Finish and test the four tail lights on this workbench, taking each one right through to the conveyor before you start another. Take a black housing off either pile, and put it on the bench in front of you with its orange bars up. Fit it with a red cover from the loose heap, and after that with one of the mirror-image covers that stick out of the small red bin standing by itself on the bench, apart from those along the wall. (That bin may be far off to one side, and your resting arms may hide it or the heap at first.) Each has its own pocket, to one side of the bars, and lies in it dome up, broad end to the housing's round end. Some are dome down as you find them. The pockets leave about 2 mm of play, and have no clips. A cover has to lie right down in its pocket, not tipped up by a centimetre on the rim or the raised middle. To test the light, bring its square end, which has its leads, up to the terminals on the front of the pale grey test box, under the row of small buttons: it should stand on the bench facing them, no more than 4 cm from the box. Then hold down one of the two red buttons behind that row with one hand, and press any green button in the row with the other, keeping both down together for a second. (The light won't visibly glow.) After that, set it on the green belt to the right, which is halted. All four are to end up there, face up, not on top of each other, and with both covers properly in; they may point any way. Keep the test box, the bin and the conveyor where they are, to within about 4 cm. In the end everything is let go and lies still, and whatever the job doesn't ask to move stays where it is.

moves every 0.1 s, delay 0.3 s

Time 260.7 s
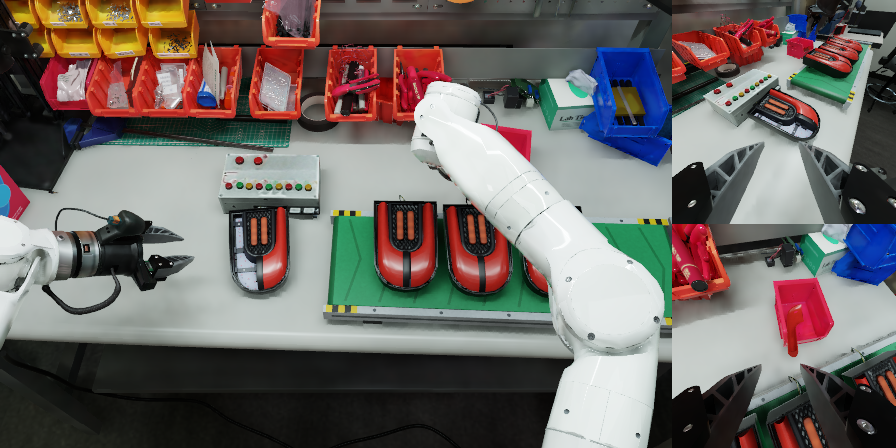C556 R551712416527587542590492458045e566649317 L426713380568562539549500413039e376659272

R506508502
R505507502
R506506502500501500500
R507506502
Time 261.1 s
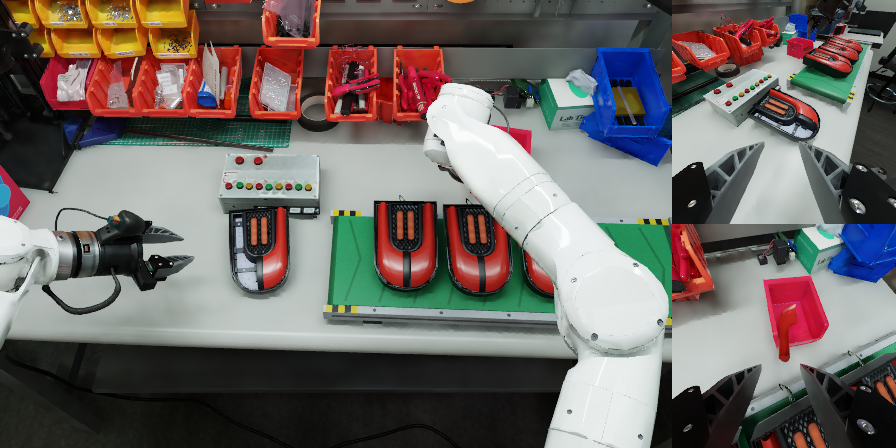C556 R555714417527587541590492457045e567650317 L426713380568562539549500413039e376659272

R506506502
R505504501
R503502500
R502501500
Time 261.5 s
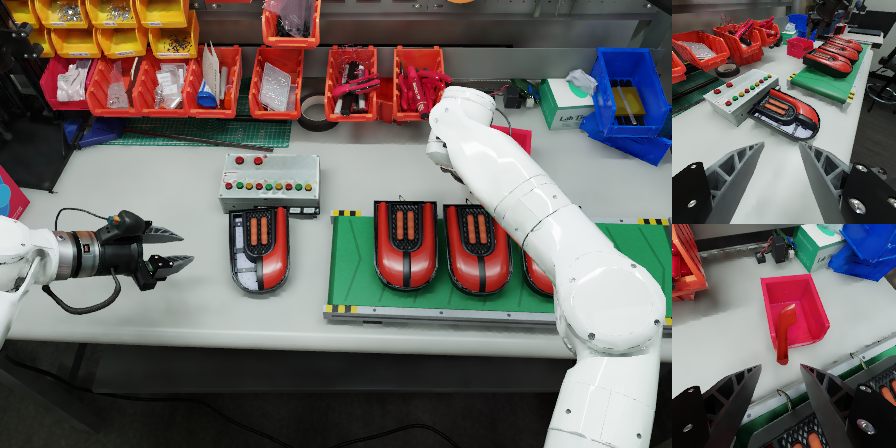C556 R556716418527587541590492456045e568651317 L426713380568562539549500413039e376659272

hold
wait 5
R503510505497498496489
R505518508495496493489
R502519506495497493494
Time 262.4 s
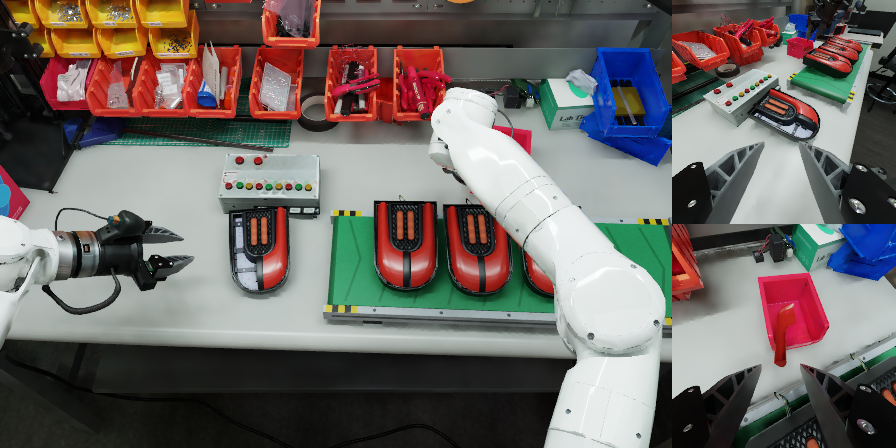C556 R557717418528587541589492456045e567652317 L426713380568562539549500413039e376659272

R502515505498499496500
R502513506
R503512504
R502509503
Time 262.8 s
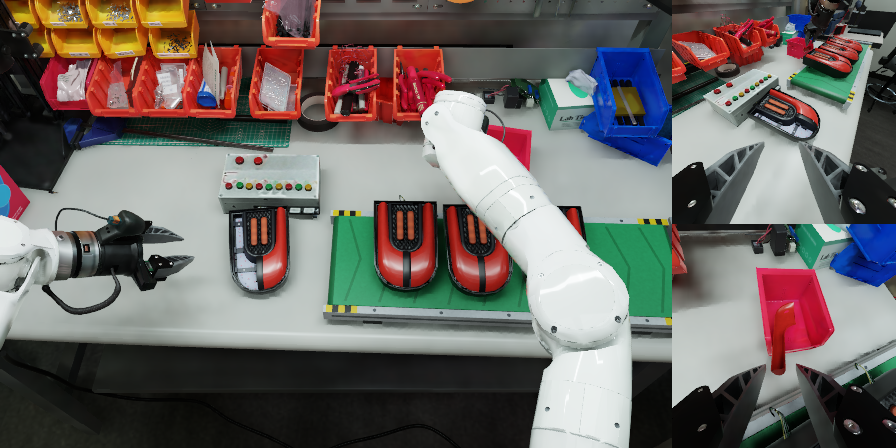C556 R559723420533587538590483460035e561655320 L426713380568562539549500413039e376659272

R501507503
R500507503
R500507503
R501507503
